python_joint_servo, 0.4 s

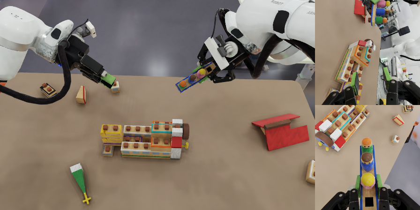R joints -27 8 43 -111 36 126 -138, 584 -138 215, 5 59 -80, 70 55 45, 32. L joints 0 18 -5 -102 -60 92 56, 545 134 211, -30 -85 -43, -46 -26 85, 51. Camera 12 -32 778, 62 3 -78, 4 -100 0
right.servo_j([-0.476, 0.145, 0.753, -1.944, 0.623, 2.203, -2.403])
right.gripper.move(0.032)
left.servo_j([0.005, 0.322, -0.087, -1.789, -1.052, 1.611, 0.984])
left.gripper.move(0.051)

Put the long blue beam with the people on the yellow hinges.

right.servo_j([-0.440, 0.002, 0.806, -2.071, 0.671, 2.329, -2.625])
right.gripper.move(0.000)
left.servo_j([-0.003, 0.329, -0.076, -1.764, -1.012, 1.529, 0.686])
left.gripper.move(0.050)
